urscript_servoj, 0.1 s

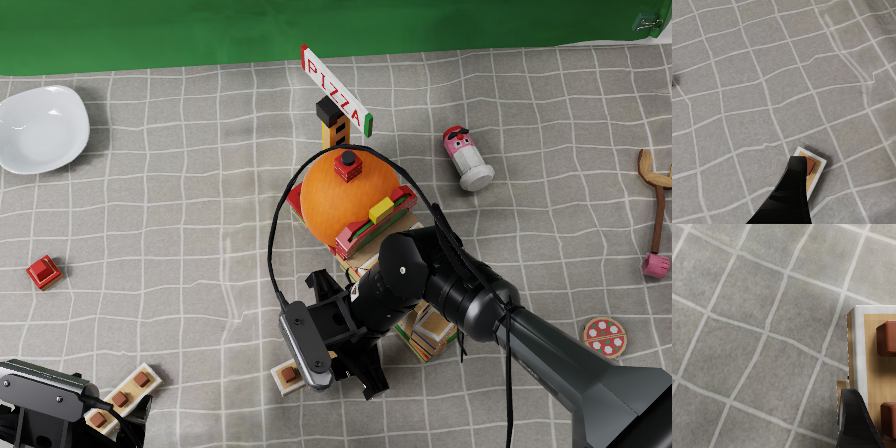R joints 36 119 -89 35 61 -93, 286 49 65, -20 47 -86, 92 39 -1, 31. L joints 3 48 -33 -26 39 38, 241 249 172, 66 -24 -71, -35 -94 0, 66. Camera 94 41 929, 38 -3 -92, -7 -100 0
servoj([0.6218, 2.0705, -1.5568, 0.6031, 1.0691, -1.6176]) # right
rq_move(177) # right
servoj([0.0471, 0.8299, -0.5814, -0.4577, 0.6872, 0.6607]) # left
rq_move(86) # left

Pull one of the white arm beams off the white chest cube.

servoj([0.6191, 2.0553, -1.5718, 0.5864, 1.0881, -1.6012]) # right
rq_move(209) # right
rq_move(87) # left
